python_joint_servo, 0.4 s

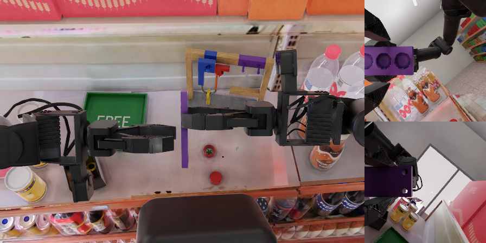R joints 137 -121 -146 -123 -125 42 14, 343 19 254, 0 100 0, 64 0 -77, 56. L joints 99 99 99 -127 -57 -31 34, 313 42 228, 0 -100 -1, 65 1 -76, 76. Camera 1 -2 852, 49 4 -87, 2 -100 -4
right.servo_j([2.396, -2.113, -2.553, -2.144, -2.178, 0.739, 0.238])
right.gripper.move(0.056)
left.servo_j([1.725, 1.728, 1.736, -2.221, -0.992, -0.549, 0.591])
left.gripper.move(0.076)

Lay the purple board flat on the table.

right.gripper.move(0.044)
left.servo_j([1.731, 1.762, 1.730, -2.235, -0.973, -0.521, 0.552])
left.gripper.move(0.044)
